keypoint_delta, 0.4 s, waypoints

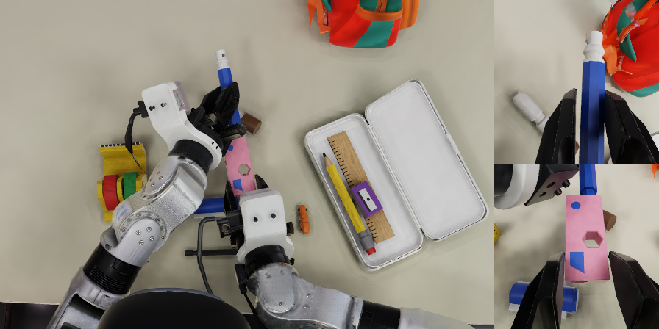R -5 860 222, -23 33 91, 97 6 22, 30. L -26 831 341, 34 32 88, 74 -67 -4, 16. Camera 913, 0 96 28, 100 0 0

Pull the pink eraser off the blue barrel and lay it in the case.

R500500500528502506470498493 L498495513490511500514490499
